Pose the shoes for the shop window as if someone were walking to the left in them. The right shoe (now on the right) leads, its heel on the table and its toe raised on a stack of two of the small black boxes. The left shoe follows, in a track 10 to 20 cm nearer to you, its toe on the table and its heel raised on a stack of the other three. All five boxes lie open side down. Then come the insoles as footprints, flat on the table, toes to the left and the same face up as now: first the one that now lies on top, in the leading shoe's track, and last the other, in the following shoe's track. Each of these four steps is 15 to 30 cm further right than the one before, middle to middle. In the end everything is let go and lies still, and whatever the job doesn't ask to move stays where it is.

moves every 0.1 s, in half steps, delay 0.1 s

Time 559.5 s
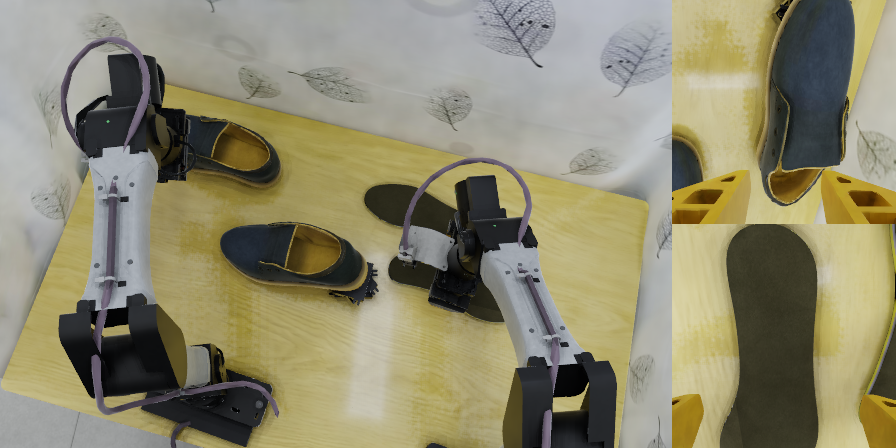C573 R545751309487599507529497596079 L438719348497594533505468594035

R496552493490500501500
R497548490490500501500
R496542493492500500500
R496540493492500500500
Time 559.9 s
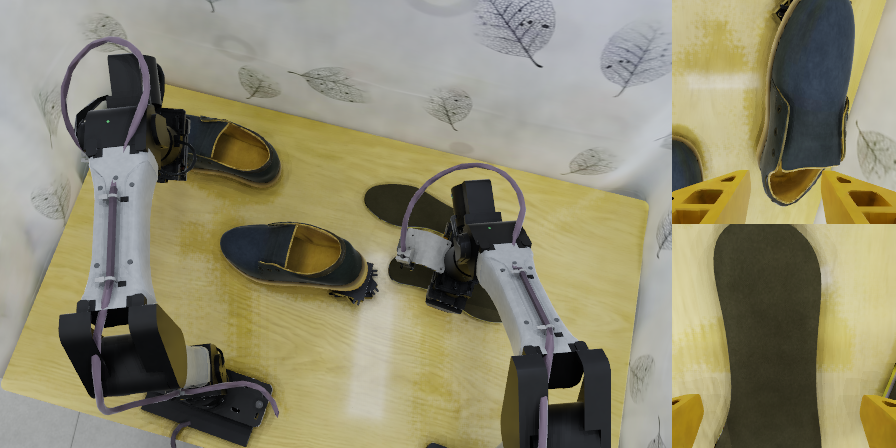C573 R544756309487599507529497596079 L438719348497594533505468594035

R496540493490500501500
R497540490490500501500
R497538490492500500500
R497532490492500500500
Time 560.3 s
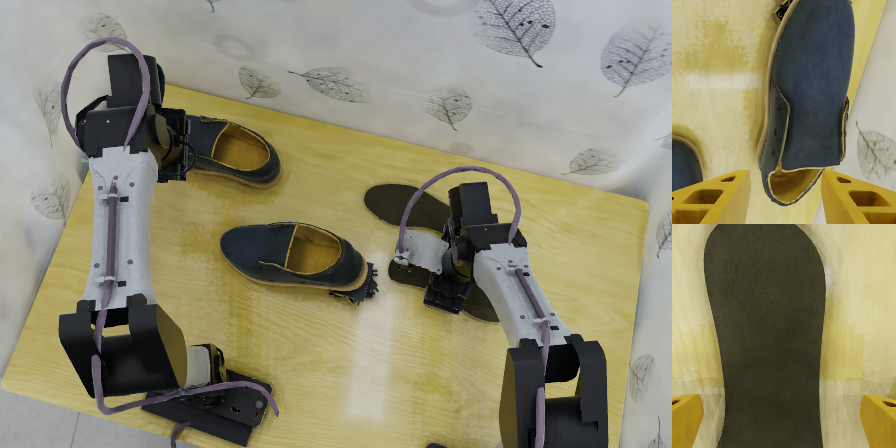C573 R544759309487599507529497596079 L438719348497594533505468594035

R498526492492500500500
R500522492492500500500
R500522492492500500500
R500522492492500500500
R500522492492500500500
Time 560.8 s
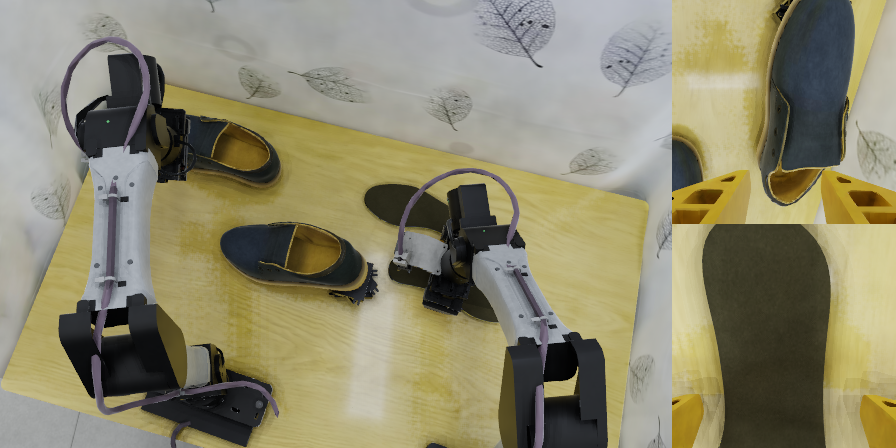C573 R544760309487599507529497596079 L438719348497594533505468594035

R498518494492500500500
R499510496
hold
hold
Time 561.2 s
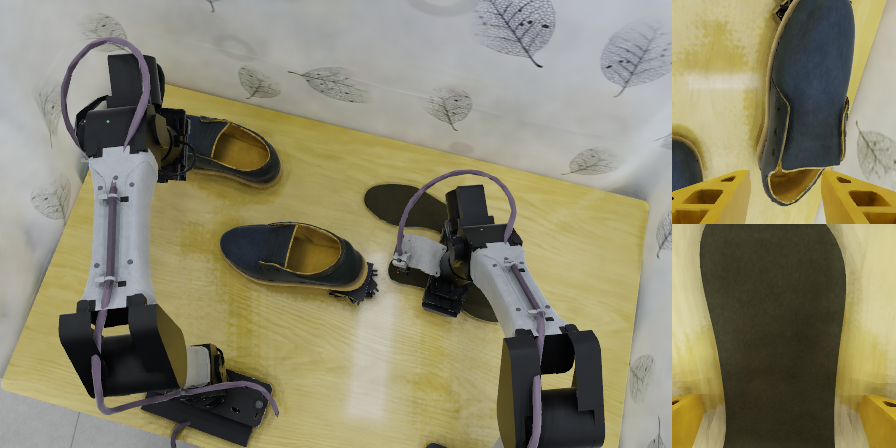C573 R544762308487599504529500596079 L438719348497594533505468594035

R498502501498500501495
R498502501498500501495
R498502501498500501490
R499502502500500500490
R498502501500500500490
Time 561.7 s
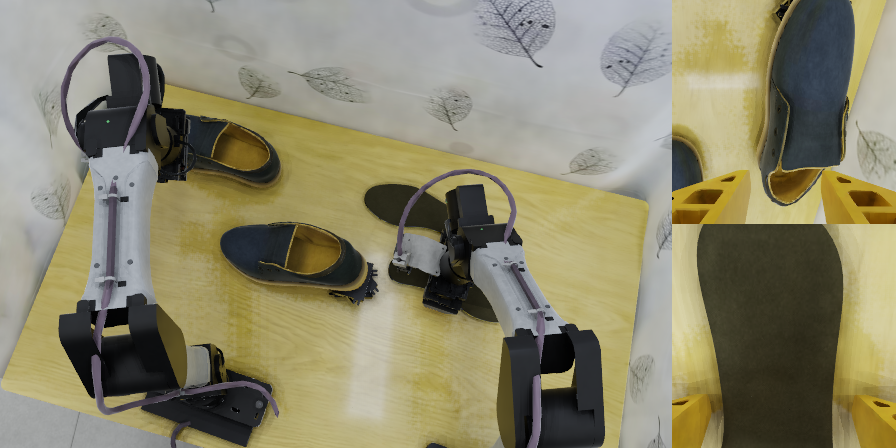C573 R544762308487599504530500596069 L438719348497594533505468594035

R498502499498500501490
R499502498498500501490
R499502498498500501490
R499502496498500501490
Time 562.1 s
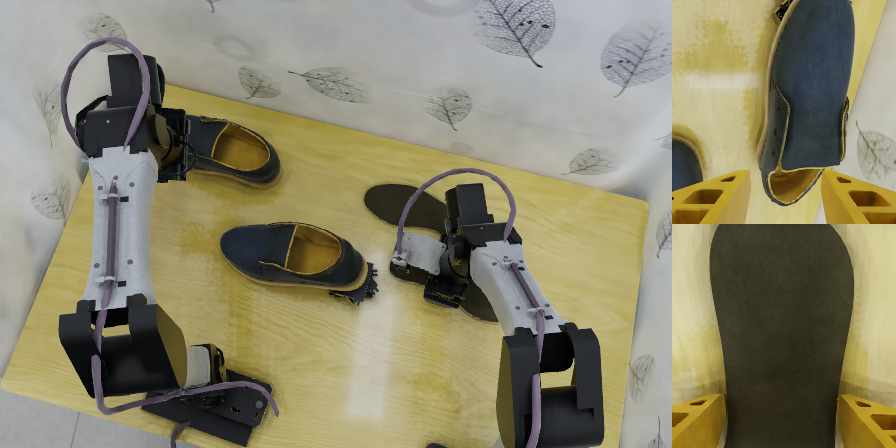C573 R544762309487599504530500595056 L438719348497594533505468594035

R499502496498500501495
R499502496498500501495
R497482505507500502495
R497460511513500503505
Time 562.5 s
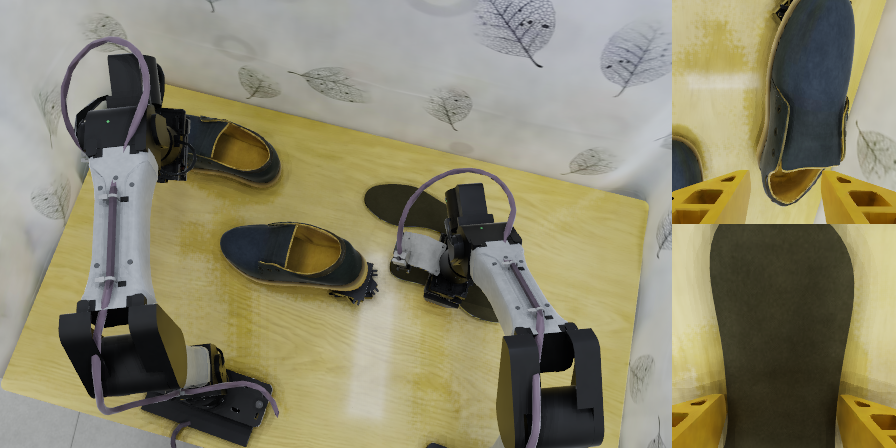C573 R544762309487599504530500595055 L438719348497594533505468594035

R502446508511510503500
R507432504509520502500
R515432509511534501500
R521438515512546499500
R527446516510554499500
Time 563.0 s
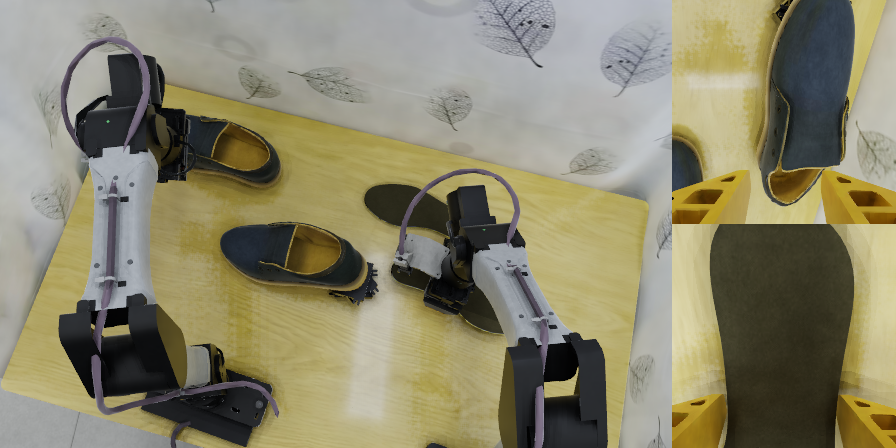C573 R544759305487599501538504592055 L438719348497594533505468594035

R532452510508558498500
R537456509509560496500
R539458506509562494500
R542462501507562494500
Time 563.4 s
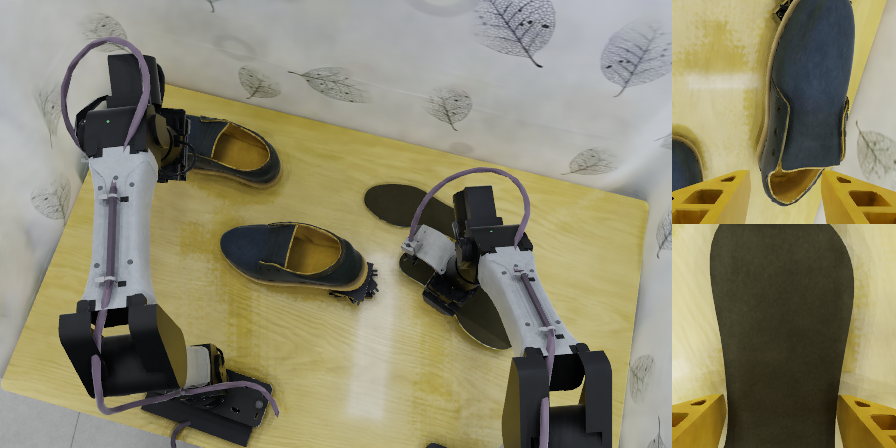C573 R546756305488599502560506580055 L438719348497594533505468594035

R544468495504562493500
R544472493504562493500
R543472491504562493500
R543472491504562493500
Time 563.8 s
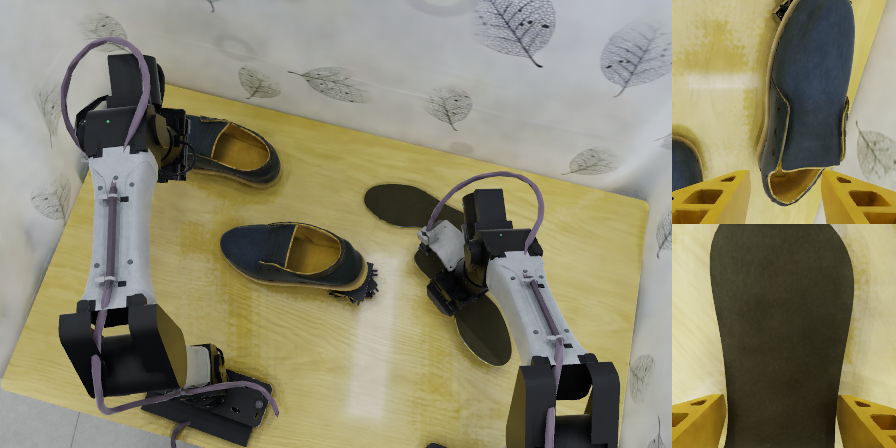C573 R549755303490599502580507559055 L438719348497594533505468594035

R544472493504562493500
R544472493506562490500
R543474491506562490500
R545474490506562490500
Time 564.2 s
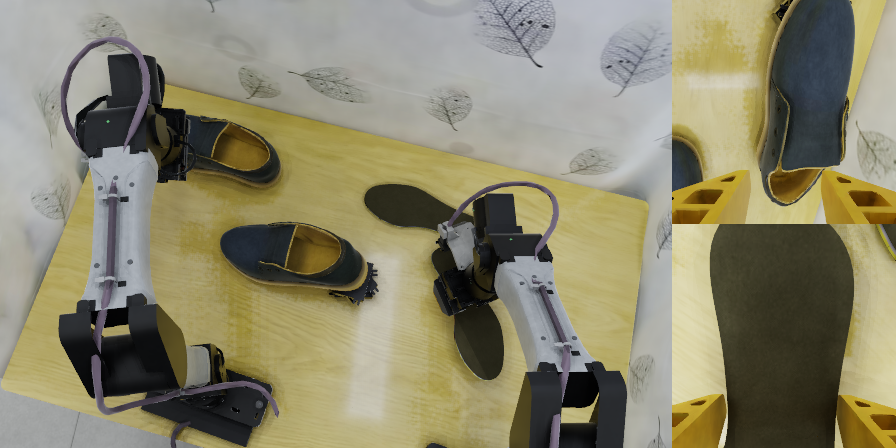C573 R552754300492600500594508534055 L438719348497594533505468594035

R545474490506562490500
R545474490506562490500
R545476490508562490500
R545476490507562488500
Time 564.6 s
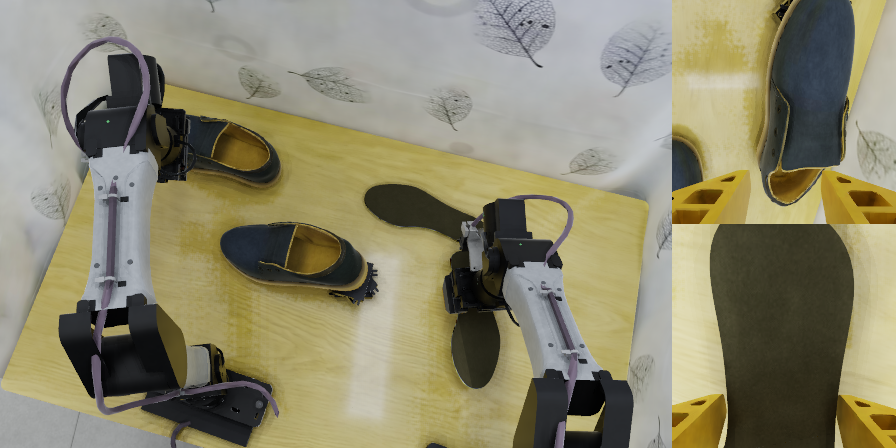C573 R556754298494600499600506506055 L438719348497594533505468594035

R545476490507562488500
R545476490507562488500
R544476488509562487500
R544478488509562487500
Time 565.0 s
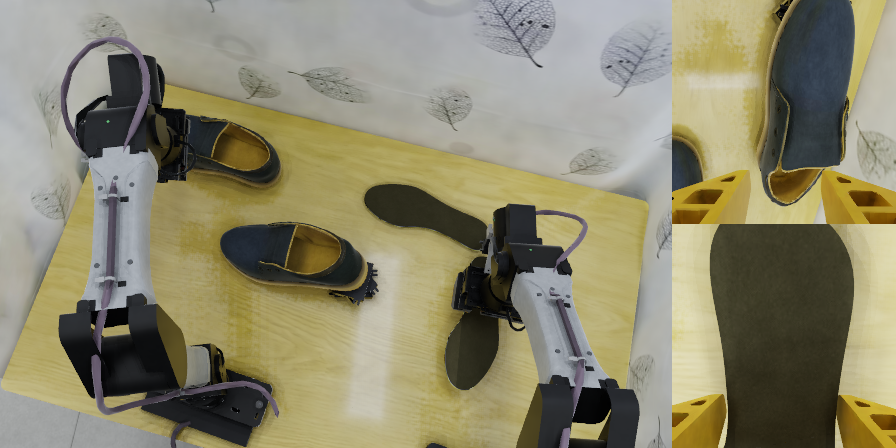C573 R560754296496600498598503481055 L438719348497594533505468594035

R544478488509562487500
R546478488509562485500
R546478488509562485500
R546478488509562485500
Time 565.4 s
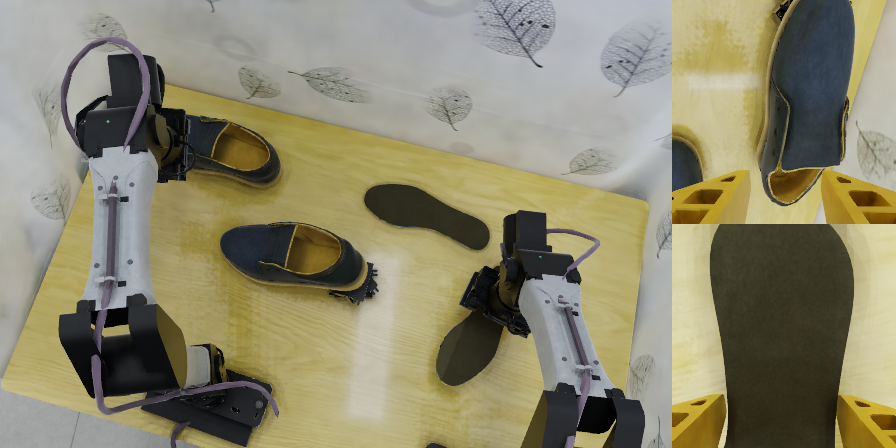C573 R564754293499600497587500451055 L438719348497594533505468594035

R546478488509562485500
R546480486509562485500
R546480486510562483500
R545482484510560483500
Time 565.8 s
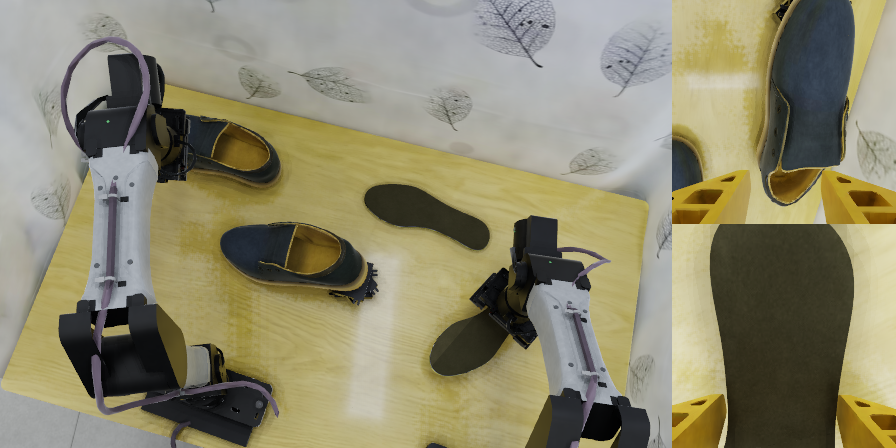C573 R567754291501600496572497431055 L438719348497594533505468594035

R548482485510560483500
R548482487510562483500
R548482487512562482500
R548484487512562482500
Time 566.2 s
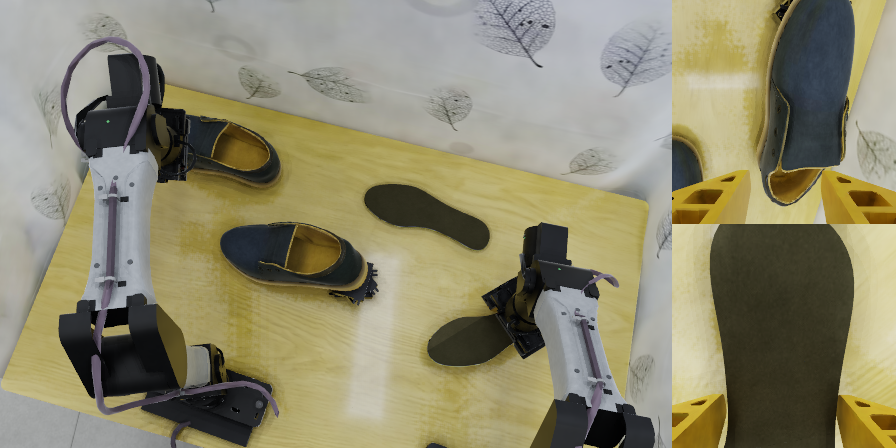C573 R571755287503600494546493412055 L438719348497594533505468594035

R548486487512560482500
R548488487511560480500
R546488488513560480500
R548492487513562480500
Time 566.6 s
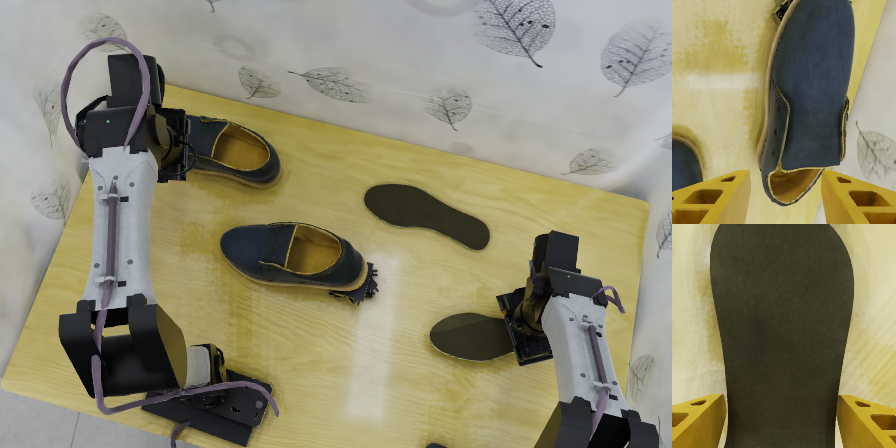C573 R575756284505600492520491402055 L438719348497594533505468594035

R550494487513562480500
R543500491511548480500
R536502495512534482500
R532502498510524485500
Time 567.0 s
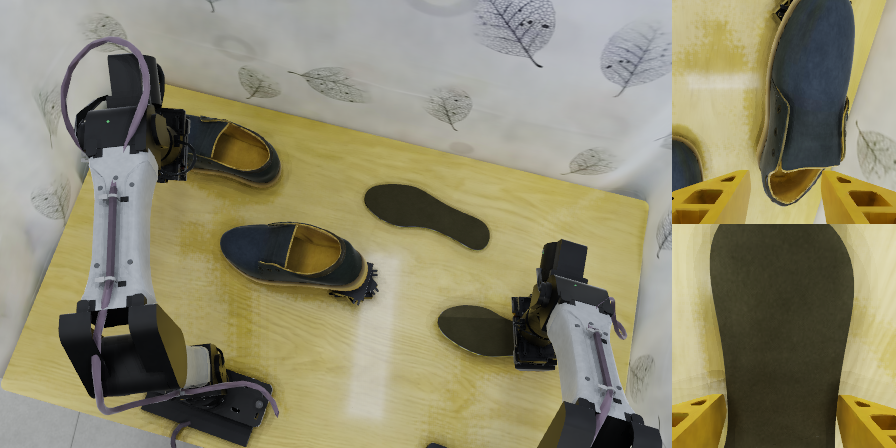C573 R578758282508599492494493400055 L438719348497594533505468594035

R531502498509518485500
R531502498507514486500
R528504497505512486500
R530506494505512486500
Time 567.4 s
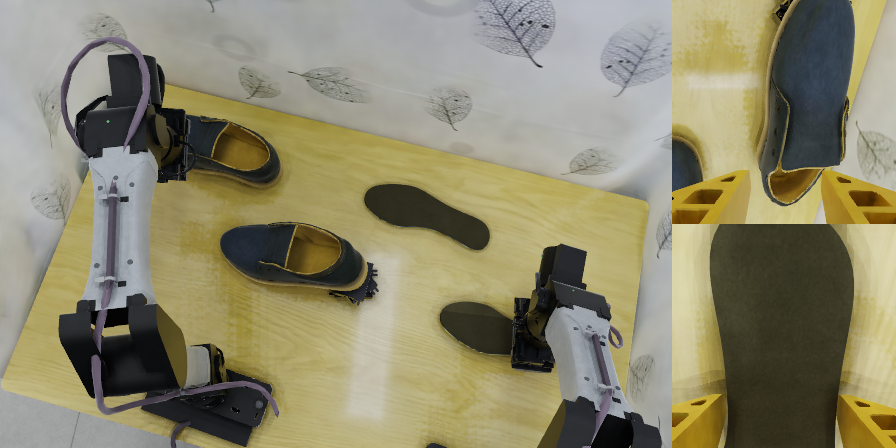C573 R579761282509599494487496401055 L438719348497594533505468594035

R528504495503512489500
R528498495503510489500
R526494497503508489500
R526494497501506489500
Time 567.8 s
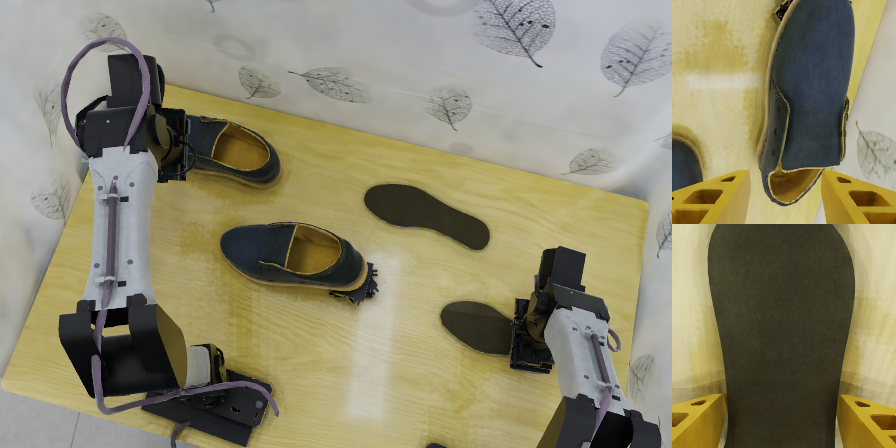C573 R579762282509599495484496401055 L438719348497594533505468594035

R526494497501506489500
R526494497501506489500
R522494498503504489500
R514494498502502493500
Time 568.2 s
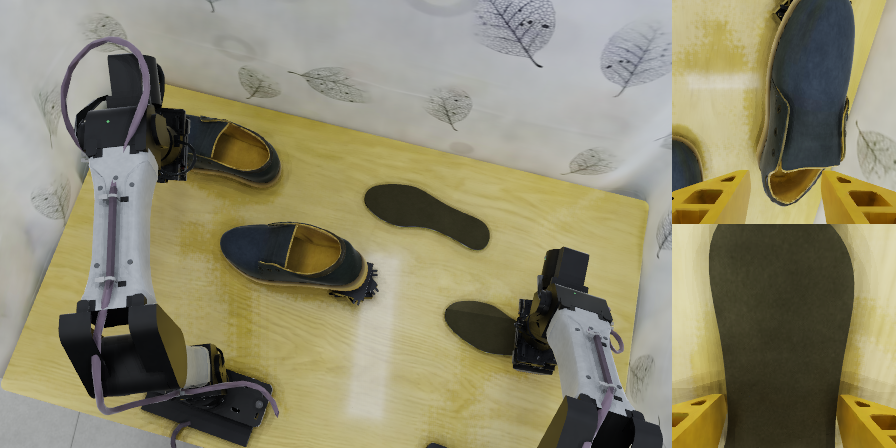C573 R581762281512599494482497402055 L438719348497594533505468594035

R508494498
R506494498
R504494501
R501496502
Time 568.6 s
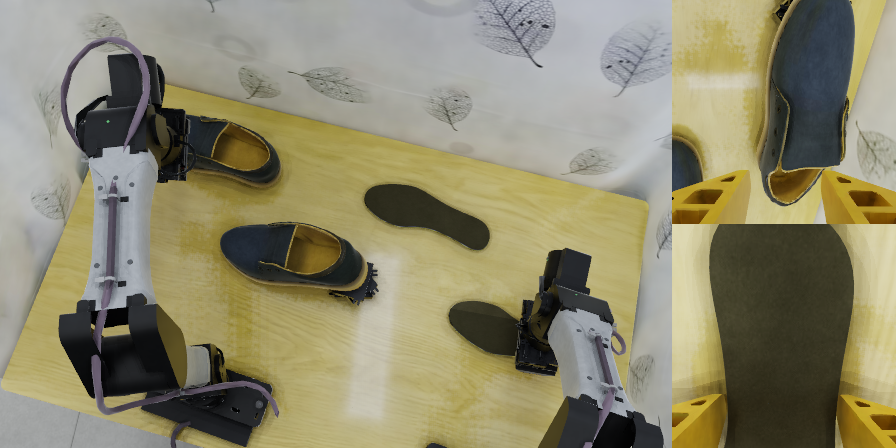C573 R582762281514599494481497402055 L438719348497594533505468594035

R499496502
R497498503
R497498503
hold
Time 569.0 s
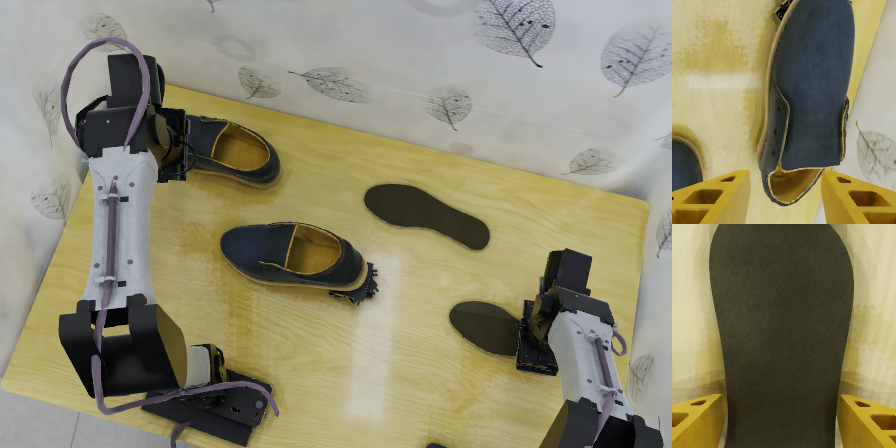C573 R583761281514599495481498402055 L438719348497594533505468594035

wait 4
R499500502500498500525
R499500502500498500525
R499500502500500500514
hold
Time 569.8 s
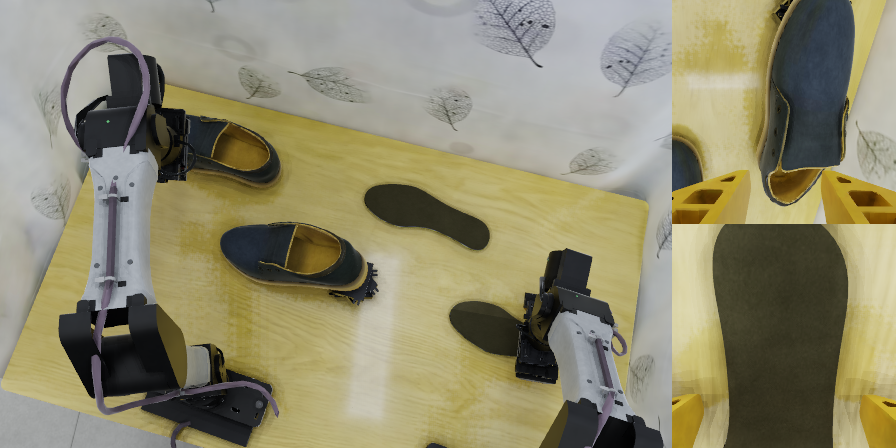C573 R583761281514599495481498402079 L438719348497594533505468594035

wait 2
R503480510510500497500
R505460519521500494500
R506434523519500495500
R503426520514498498500
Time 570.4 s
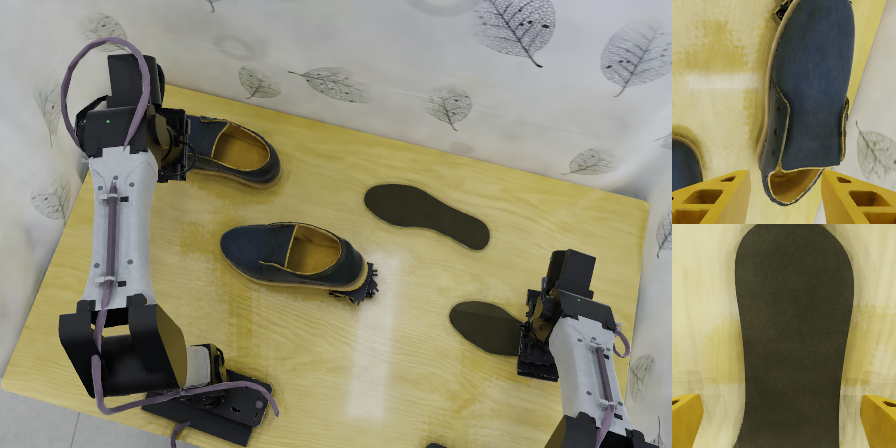C573 R583757283516599501481504402080 L438719348497594533505468594035

R503422545515496502500
R506418577526494504500
R505428588528492505500
R501446576524490506500
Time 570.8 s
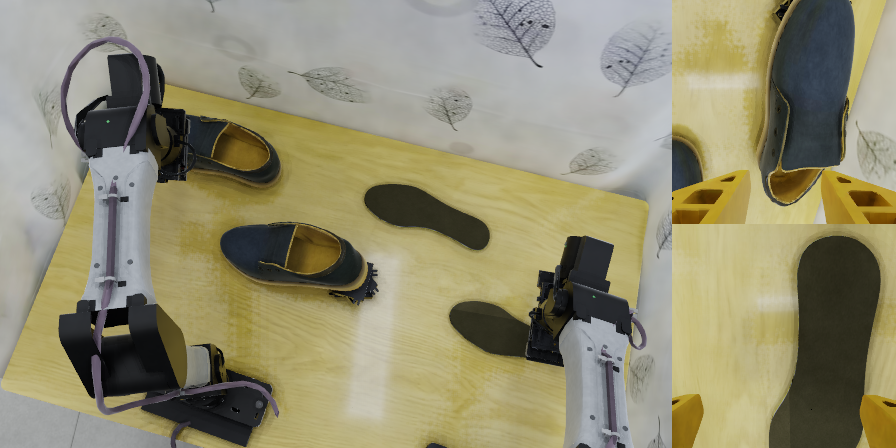C573 R584745290516598512481515403080 L438719348497594533505468594035

R497466561519490508500
R498480548512490507500
R499486544510490506500
R499486542509492504500
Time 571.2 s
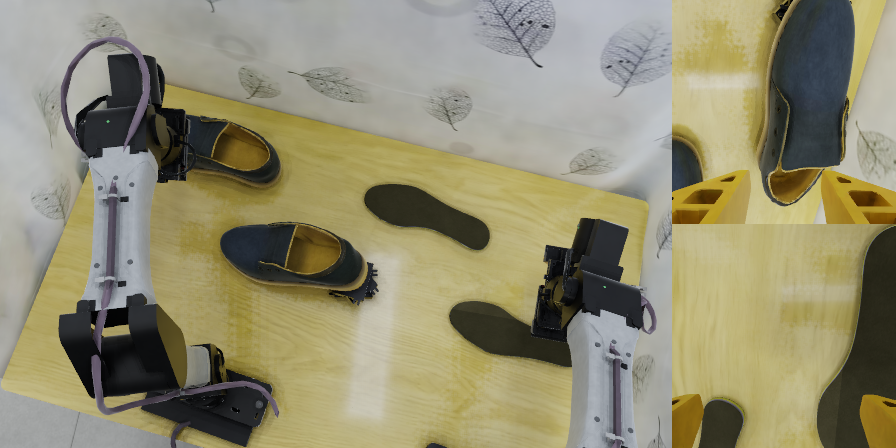C573 R584739298513597522483524404080 L438719348497594533505468594035

R500488537509492502500
R501490535509492502500
R502492531507494502500
R502492531505494503500
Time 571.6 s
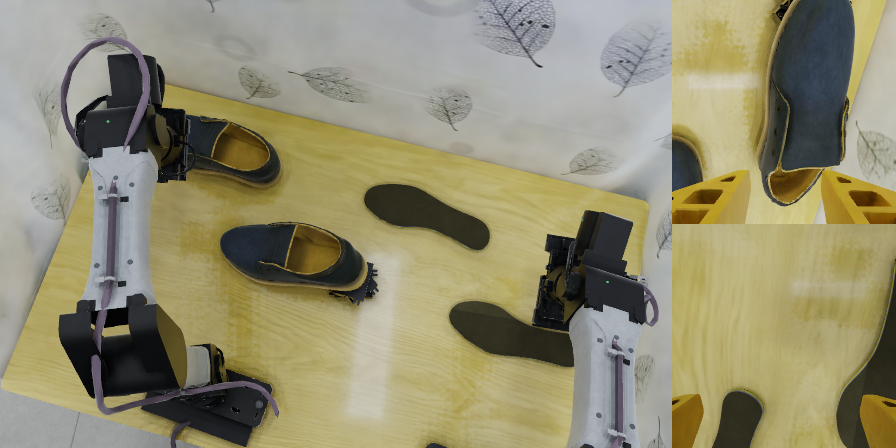C573 R584737302512595527484529406080 L438719348497594533505468594035

R502492531504494501500
R502492531506494500500
R502494522504494501500
R501496518502494501500
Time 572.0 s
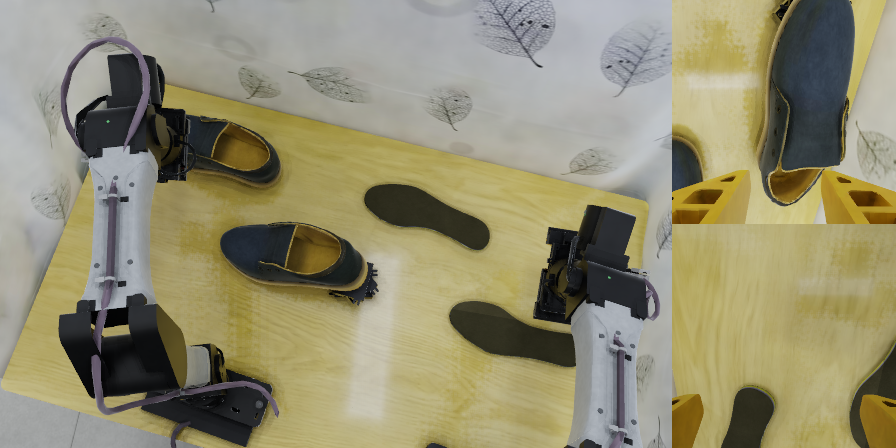C573 R584736305511595530485531406080 L438719348497594533505468594035

R500498515
R502498514
R502500514
R502500514
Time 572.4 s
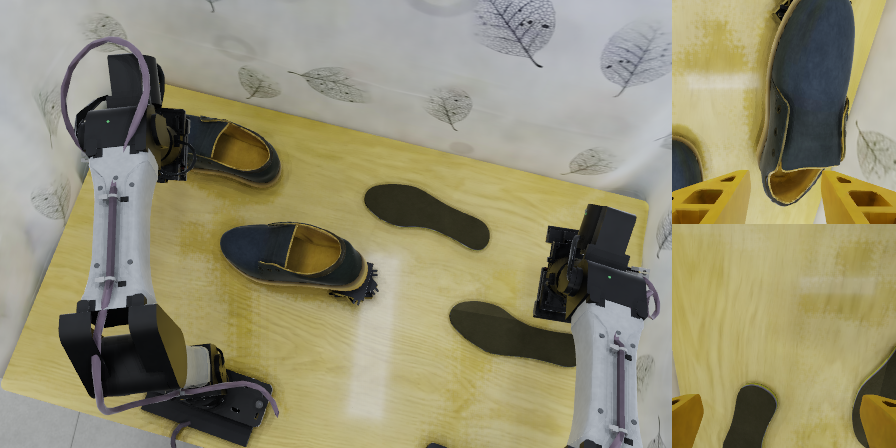C573 R584736306511595531485532406080 L438719348497594533505468594035

R501500510
R502498506
R501498504
hold
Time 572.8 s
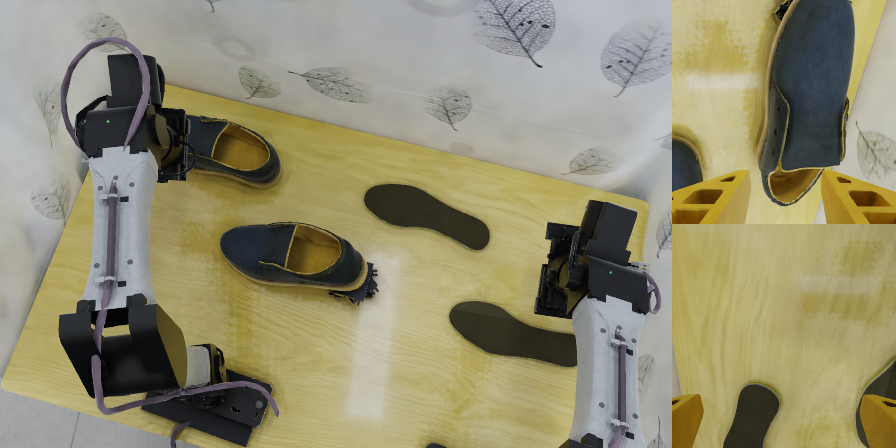C573 R584736307510595531487532406080 L438719348497594533505468594035

hold
hold
hold
hold
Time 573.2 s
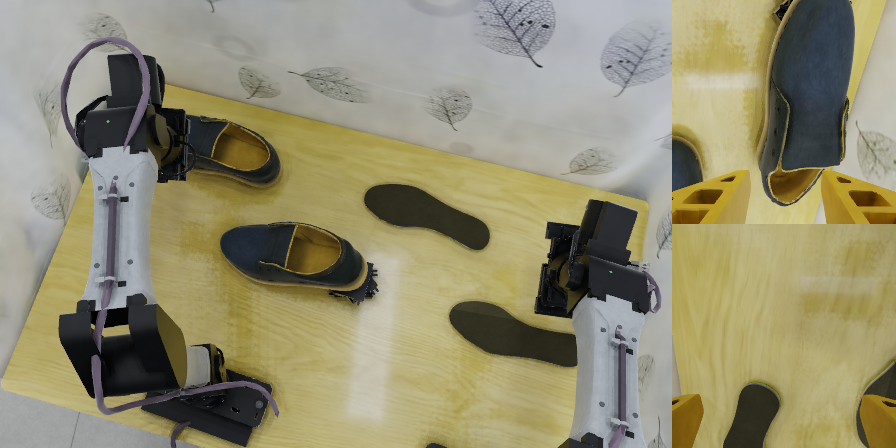C573 R584736307510595531487532406080 L438719348497594533505468594035

hold
hold
hold
hold
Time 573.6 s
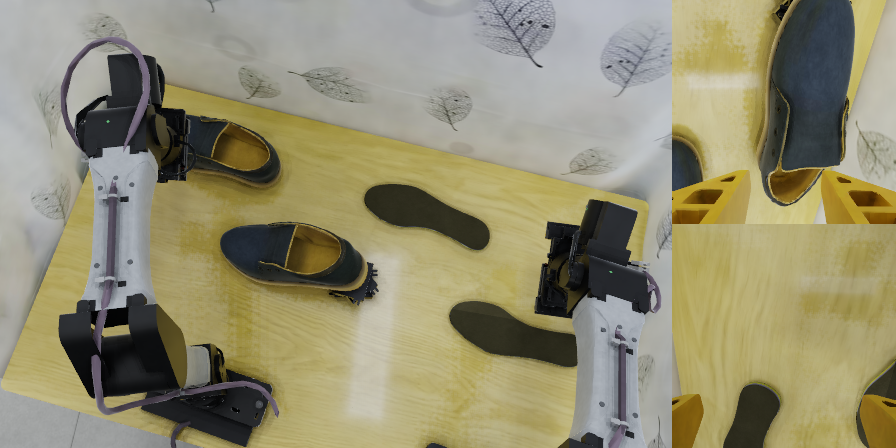C573 R584736307510595531487532406080 L438719348497594533505468594035

hold
hold
hold
hold
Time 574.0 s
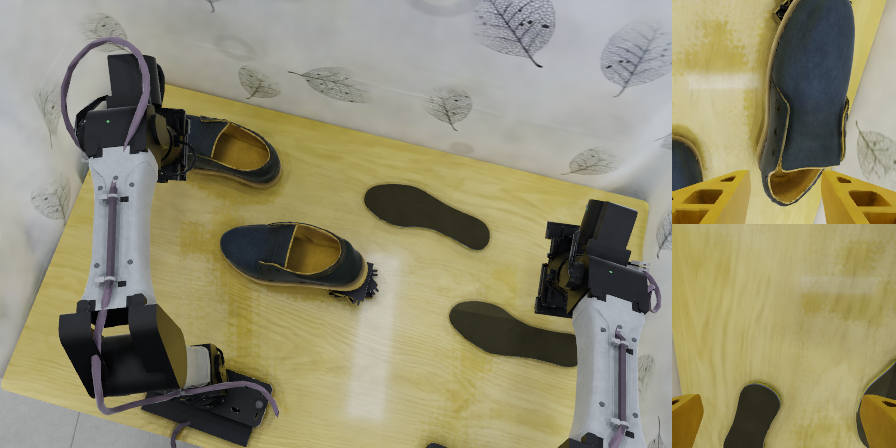C573 R584736307510595531487532406080 L438719348497594533505468594035

done
